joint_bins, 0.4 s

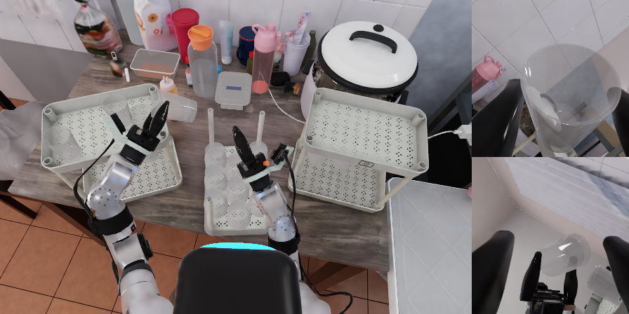R joints -41 0 2 -15 93 19 -19, 367 -2 381, 73 46 51, 56 2 -83, 63. L joints -52 30 30 7 -92 51 10, 412 153 405, 82 -47 32, -52 -40 75, 57. Camera -4 6 907, 51 -1 -86, 1 -100 2

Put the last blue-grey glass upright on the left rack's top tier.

128 134 120 128 124 138 128 209 113 184 122 132 133 158 170 133
